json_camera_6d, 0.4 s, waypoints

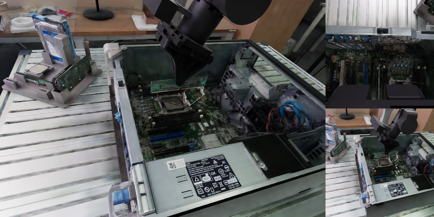R 40 -60 387, -51 69 51, -31 -70 64, 0. Camera 398, 11 -69 -71
{"arm": {"position": [0.040, -0.060, 0.387], "rotation": [-0.804, -0.168, -0.570, -0.310, -0.700, 0.643], "gripper": 0.000}}

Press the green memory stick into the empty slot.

{"arm": {"position": [0.048, -0.022, 0.419], "rotation": [-0.825, -0.127, -0.551, -0.289, -0.743, 0.604], "gripper": 0.000}}
